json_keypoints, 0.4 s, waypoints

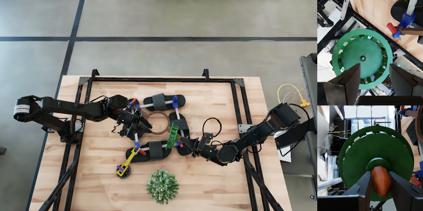R -58 -86 200, 43 90 0, -1 1 -100, 19. L -7 54 203, -32 -89 -34, 77 -3 -64, 33. Camera -294 14 1054, 43 0 -90, 1 -100 0
{"right": {"points": [-110.2, -194.7, 200.4, -58.2, -86.5, 219.7, -58.7, -86.3, 181.1]}, "left": {"points": [31.4, 160.1, 243.2, 13.7, 52.9, 185.7, -26.9, 54.6, 219.3]}}

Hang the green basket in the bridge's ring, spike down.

{"right": {"points": [-109.7, -194.8, 200.1, -58.3, -86.3, 209.7, -58.4, -86.3, 189.7]}, "left": {"points": [-35.5, 138.4, 218.7, -48.3, 16.2, 213.0, -91.7, 31.2, 240.6]}}
